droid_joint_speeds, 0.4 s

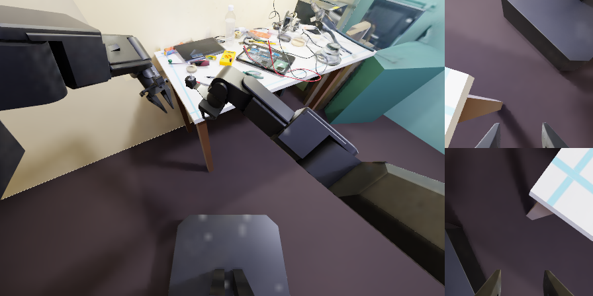R joints -46 3 50 -79 -41 13 82, 586 86 84, 19 39 -90, 90 -44 0, 29. L joints 82 -25 -111 43 -39 -57 84, 627 239 76, -41 -43 -81, -73 68 1, 29. Torso joints 100. Base. Camera 220 26 470, 50 1 -86, 0 -100 -1

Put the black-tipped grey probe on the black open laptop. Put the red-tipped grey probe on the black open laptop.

[0.00, 0.00, 0.00, 0.00, 0.00, 0.00, 0.00, 0.71, 0.00, 0.00, 0.00, 0.00, 0.00, 0.00, 0.00, 0.70, 0.000, 0.037, -0.034, 0.036]
